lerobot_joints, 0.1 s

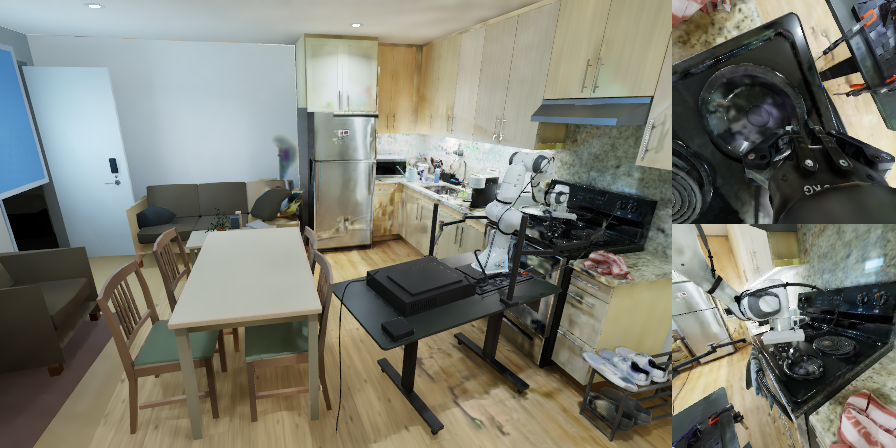R joints -9 7 8 -133 -9 131 -47, 477 -26 87, -15 -9 -98, -79 61 6, 18. Camera -1745 -1291 899, 42 85 -32, 90 -44 0
{"j1.pos": -9.2, "j2.pos": 6.6, "j3.pos": 8.1, "j4.pos": -133.4, "j5.pos": -9.3, "j6.pos": 131.4, "j7.pos": -47.1, "grip.pos": 21}

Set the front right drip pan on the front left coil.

{"j1.pos": -9.7, "j2.pos": -3.0, "j3.pos": 8.0, "j4.pos": -142.5, "j5.pos": -6.9, "j6.pos": 142.1, "j7.pos": -49.6, "grip.pos": 0}
